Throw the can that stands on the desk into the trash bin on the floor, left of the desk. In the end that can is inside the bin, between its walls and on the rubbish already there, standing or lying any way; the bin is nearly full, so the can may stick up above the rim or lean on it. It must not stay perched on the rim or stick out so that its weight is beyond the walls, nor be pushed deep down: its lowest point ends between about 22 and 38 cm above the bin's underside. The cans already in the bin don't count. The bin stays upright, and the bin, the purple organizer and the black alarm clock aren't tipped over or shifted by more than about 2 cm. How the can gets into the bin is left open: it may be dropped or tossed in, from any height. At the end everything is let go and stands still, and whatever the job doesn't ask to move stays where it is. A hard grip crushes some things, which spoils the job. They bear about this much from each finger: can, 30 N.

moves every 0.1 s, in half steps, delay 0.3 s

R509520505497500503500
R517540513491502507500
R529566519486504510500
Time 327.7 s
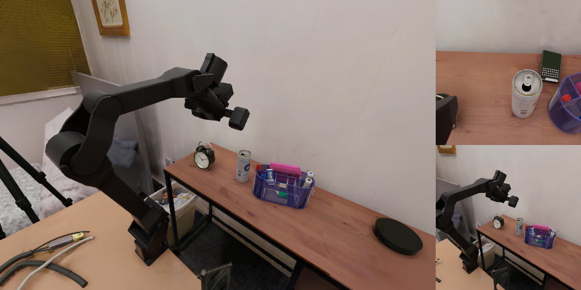C529 R512559398546564562580500440087

R535580526485504511500
R539588527482504515500
R541586526482504515500
R536576524485504511500
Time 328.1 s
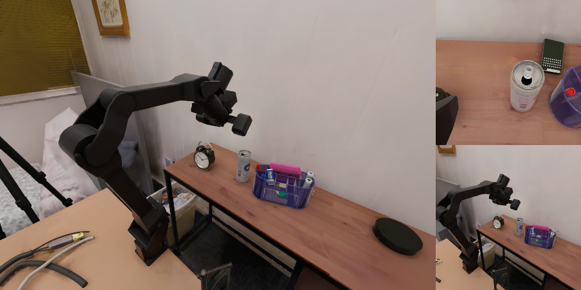C529 R516571401543571556579500439086

R529566519486504510500
R522548515491502507500
R517536511493502506500
R509518505
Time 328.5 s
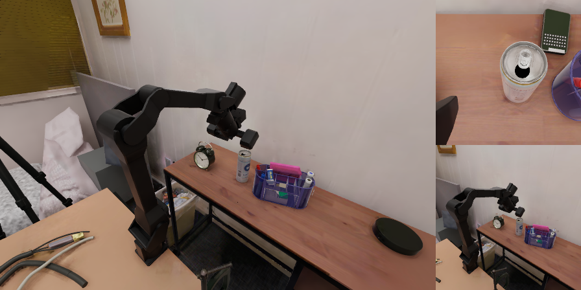C529 R523586406537581546578500437086

R503506503
hold
hold
hold
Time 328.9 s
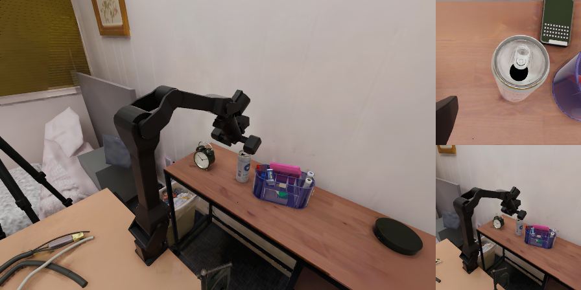C529 R525591407536583543577499436086

hold
R509518510
R521534518
R528552528500500500495
R531560531498500499495
R526552529500500500492
R521542523500500500492
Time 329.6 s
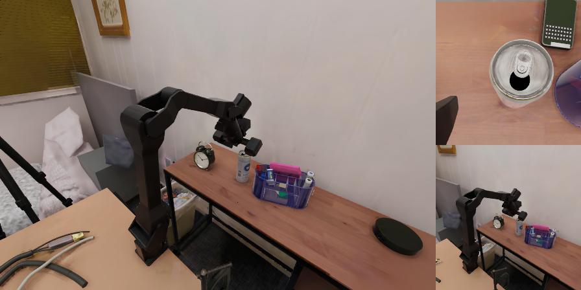C529 R528597410536583543577500436084

R515526516501500498492
R511518511500500500492
R505510504500500500492
R501502503500500500492
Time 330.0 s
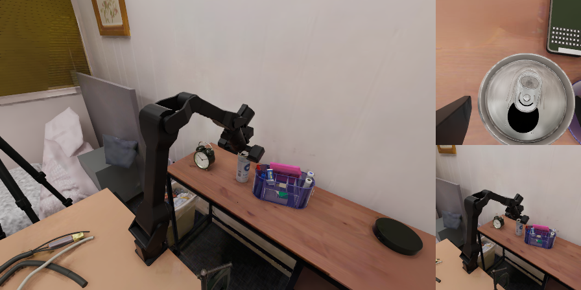C529 R533606415536583542577500436071

R500502500500500500495
R500500500500500500493
R499502497500500500494
R501502498500500500495
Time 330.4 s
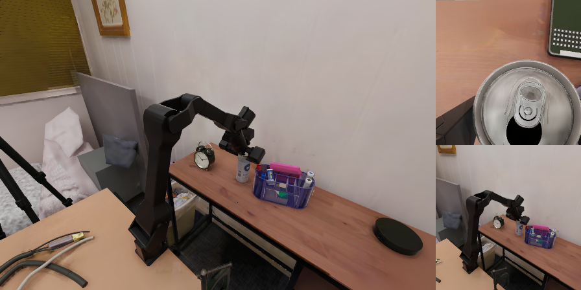C529 R533607415536583543577500436054

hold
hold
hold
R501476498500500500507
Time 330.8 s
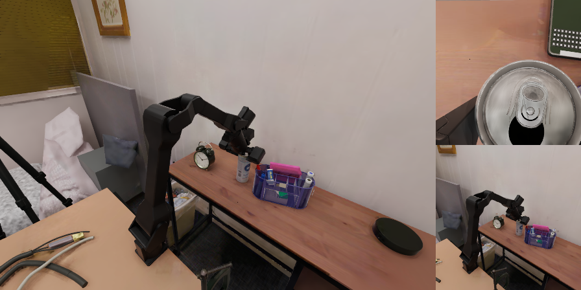C529 R533607415536583543577500436053

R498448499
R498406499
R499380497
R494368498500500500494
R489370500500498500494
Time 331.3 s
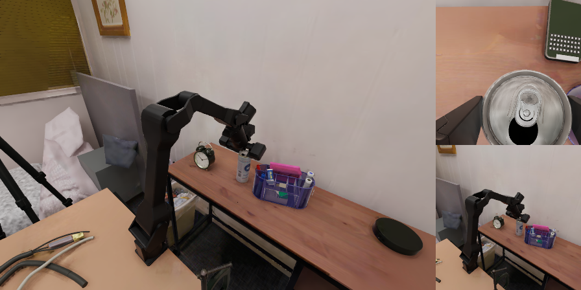C529 R533598415536583542577500436050

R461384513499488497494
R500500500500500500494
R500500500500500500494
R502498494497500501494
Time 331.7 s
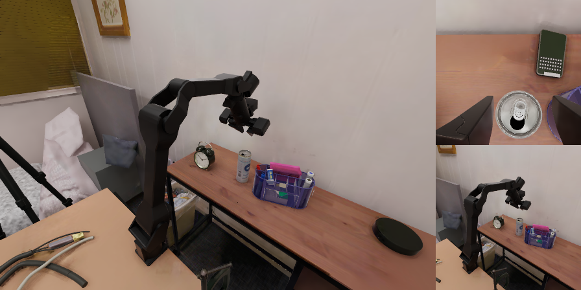C529 R531572416535583544578499438042

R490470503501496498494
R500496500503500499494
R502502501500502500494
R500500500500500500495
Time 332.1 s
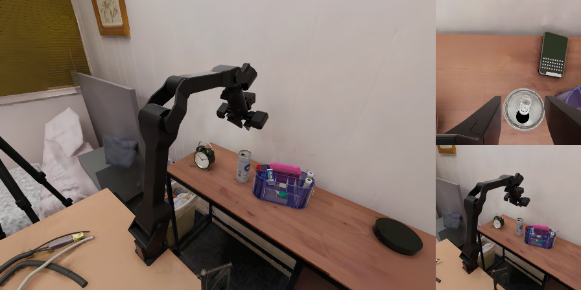C529 R530572416535583544579499439024

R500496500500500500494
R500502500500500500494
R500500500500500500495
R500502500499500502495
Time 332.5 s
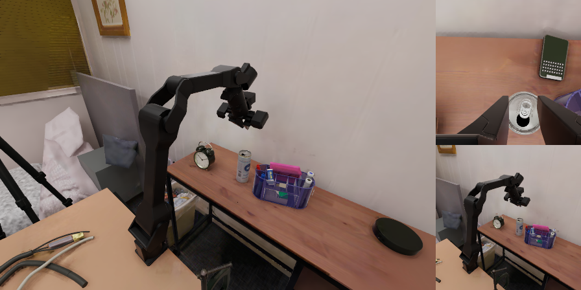C529 R530572416535583543579499439013

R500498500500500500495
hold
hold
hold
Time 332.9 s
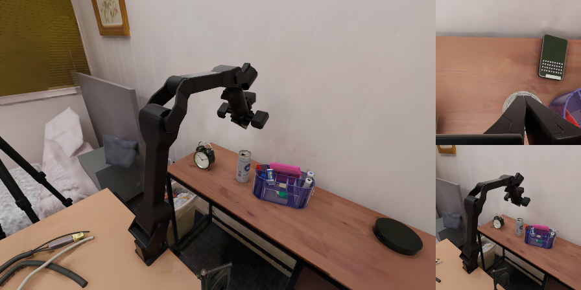C529 R530572416535583543579499439000

hold
R496526488500502500540
R491552478499502502540
R488574470497504503540
R487582465497504503540
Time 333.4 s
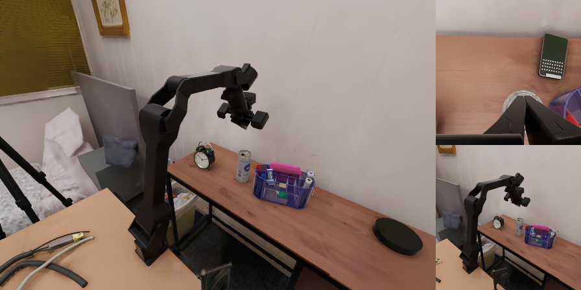C529 R530573415535583543579499439012

R490568471499504502537
R494550476499504502522
R498522489
R500508496
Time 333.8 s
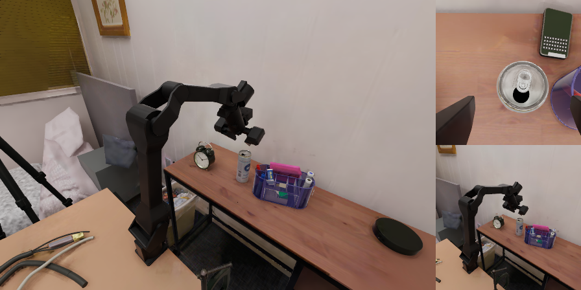C529 R527588409534585541577499437084

hold
hold
hold
R507518509500500500495
